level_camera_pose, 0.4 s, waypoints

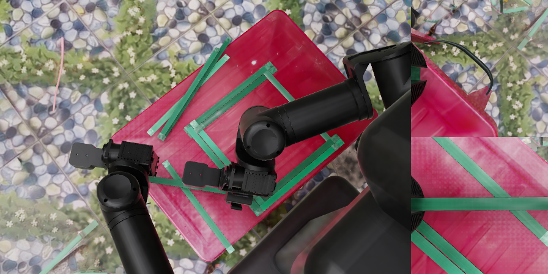R 68 1193 158, -8 100 1, 15 0 99, 14. L -146 1193 191, 0 100 -1, 16 1 99, 14. Camera 1230, 0 97 23, 100 0 0
R517798289492600501515500599014 L464798298500600499516501599014

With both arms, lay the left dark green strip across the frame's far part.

R532796322492600498469500595007 L481797305501600500468501595007
